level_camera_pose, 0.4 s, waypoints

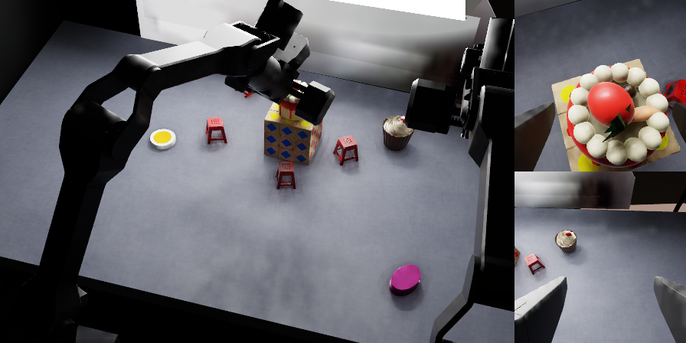R 293 565 649, 22 63 74, 96 1 -29, 61. L 64 724 881, 40 77 49, 78 0 -62, 85. Camera 840, 0 72 70, 100 0 0
R573641412522563574596501471061 L516681470540577549578500438085

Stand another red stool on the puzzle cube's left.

L514672470542577548576499435084
